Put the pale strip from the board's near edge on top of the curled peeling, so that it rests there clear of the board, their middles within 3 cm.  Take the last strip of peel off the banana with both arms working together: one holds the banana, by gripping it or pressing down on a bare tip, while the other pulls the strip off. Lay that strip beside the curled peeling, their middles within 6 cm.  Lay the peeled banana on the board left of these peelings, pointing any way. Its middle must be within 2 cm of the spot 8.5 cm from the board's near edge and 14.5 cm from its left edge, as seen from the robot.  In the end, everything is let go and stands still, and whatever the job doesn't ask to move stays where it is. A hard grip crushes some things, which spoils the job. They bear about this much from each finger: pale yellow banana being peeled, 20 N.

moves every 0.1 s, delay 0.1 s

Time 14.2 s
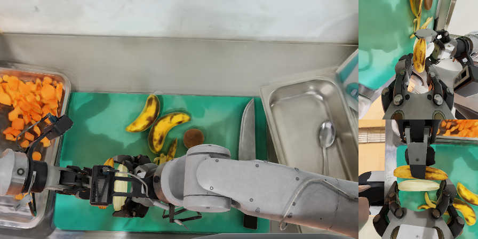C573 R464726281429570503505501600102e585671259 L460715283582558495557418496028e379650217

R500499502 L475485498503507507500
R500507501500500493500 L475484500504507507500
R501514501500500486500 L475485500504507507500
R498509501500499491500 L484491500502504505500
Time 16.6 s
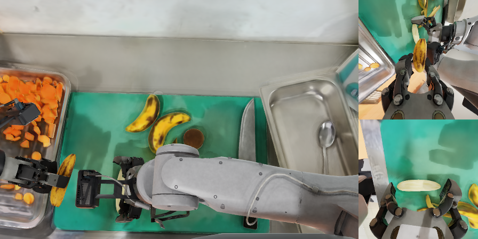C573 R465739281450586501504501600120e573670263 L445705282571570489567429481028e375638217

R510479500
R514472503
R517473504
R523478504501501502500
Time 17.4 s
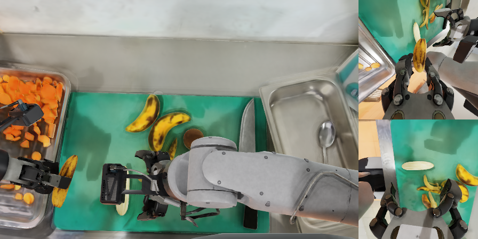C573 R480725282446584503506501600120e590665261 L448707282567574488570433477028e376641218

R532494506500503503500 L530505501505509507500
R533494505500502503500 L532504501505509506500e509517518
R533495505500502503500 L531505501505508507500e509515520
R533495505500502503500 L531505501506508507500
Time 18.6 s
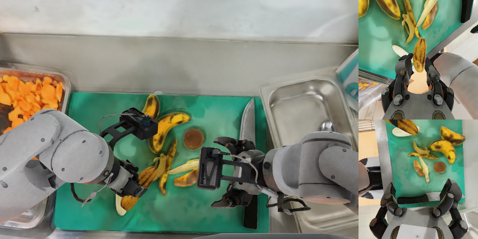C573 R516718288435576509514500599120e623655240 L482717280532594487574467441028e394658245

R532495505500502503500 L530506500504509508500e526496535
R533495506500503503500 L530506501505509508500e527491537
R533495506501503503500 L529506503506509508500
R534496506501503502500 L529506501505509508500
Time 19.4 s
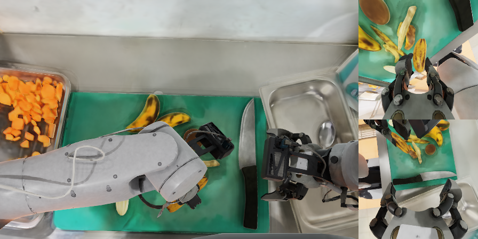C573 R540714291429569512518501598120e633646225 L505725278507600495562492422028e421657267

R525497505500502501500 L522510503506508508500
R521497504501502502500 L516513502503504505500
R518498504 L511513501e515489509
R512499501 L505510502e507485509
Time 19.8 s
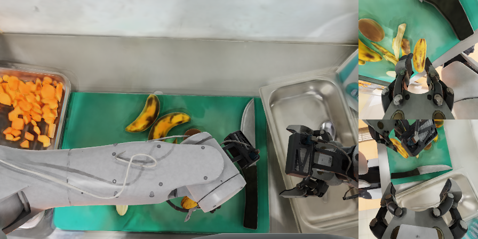C573 R547713292428567514520501598120e635643221 L510730278501600497558497419028e430654272

R509499502500501500500 L501508504
R508498502 L501508504
R508499502500501501500 L501508502
R507498501 L502508501e504489505
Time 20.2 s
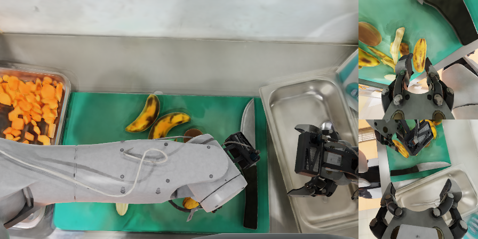C573 R550712292427567515521501598120e635642220 L511733278501600498558498419028e432651274

R506499501 L502507501e505486507
R506499501 L500505504
R504500501 L500505503
R502500501 L501505502
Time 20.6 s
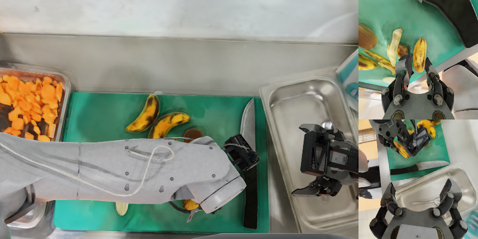C573 R551712293427567515521501598120e635642219 L510735279501600498558498418028e433649275

L502503502e503495502
L502501501e503494503
L501499503
L501499503
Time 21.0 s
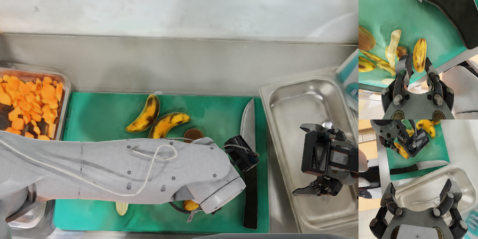C573 R551712293427567515521501598120e636642219 L510736278500600498558498418028e434649275

L502499502
L502499502
L501499501
L500500501
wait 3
L500500500500500500514
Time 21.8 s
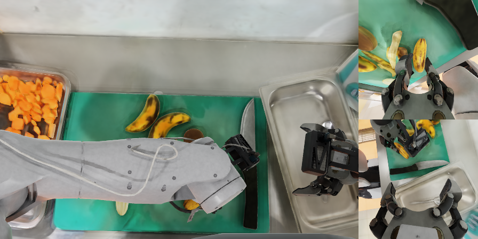C573 R551712293427567515521501598120e636642219 L511736279501600499558498418029e434648275

L500500500500500500511
L500500500500500500508
L500499500
L499483501e498483505
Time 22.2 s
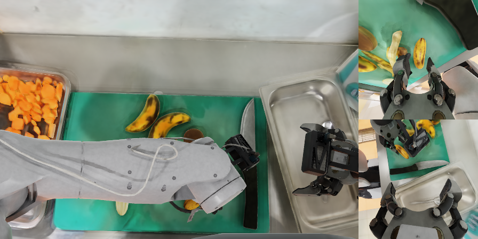C573 R551712293427567515521501598120e636642219 L511736279501600499558498418038e433646275

L498467501e495473507
L486456506501501493515
L474453507500500487515
L463455510500499484526
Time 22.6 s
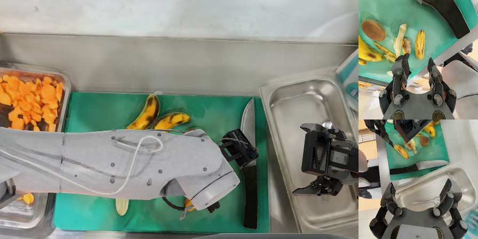C573 R551712293427567515521501598120e636642219 L506721280509600497557493418051e422639273

L462456509500499482519
L466464508500499485522
L472470507501499488513
L485483503501499494507
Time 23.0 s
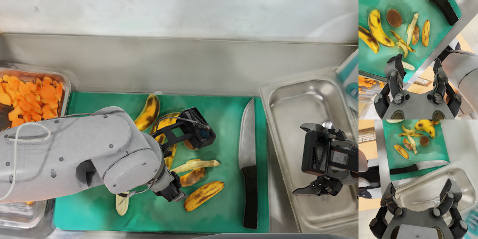C573 R551712293427567515521501598120e636642219 L493706283531595497554480418079e400634263

L494494502
hold
hold
hold
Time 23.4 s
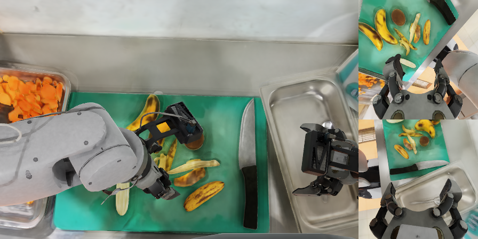C573 R551712293427567515521501598120e636642219 L491705284532595498555480419080e396633259

hold
hold
hold
hold
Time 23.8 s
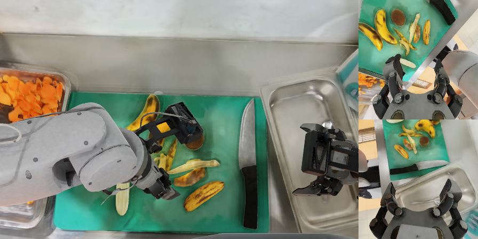C573 R551712293427567515521501598120e636642219 L491705283532595498555480419080e396633259

hold
hold
hold
hold
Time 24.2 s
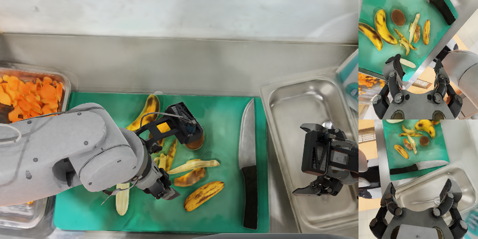C573 R551712293427567515521501598120e636642219 L491705283532595498555480419080e396633259

hold
hold
hold
hold
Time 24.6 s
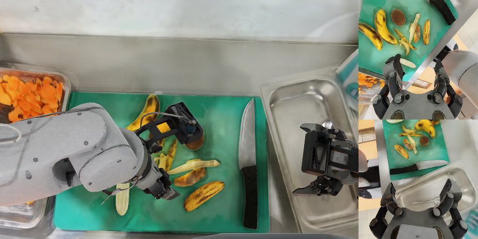C573 R551712293427567515521501598120e636642219 L491705283532595498555480419080e396633259

done
